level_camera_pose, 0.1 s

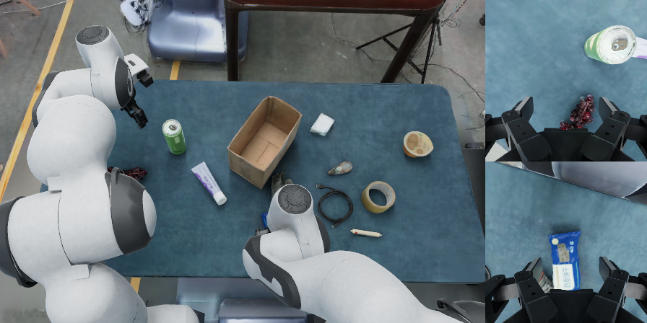R 116 1035 235, 0 100 0, -96 0 -27, 70. L -309 925 560, 0 100 -1, 71 0 -70, 80. Camera 1126, 1 91 41, 100 -2 0
R529759309500600500404500473070 L423731390500600499571500430080

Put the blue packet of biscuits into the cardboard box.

R531764308500600500404500471070 L430731389500600499571499430080
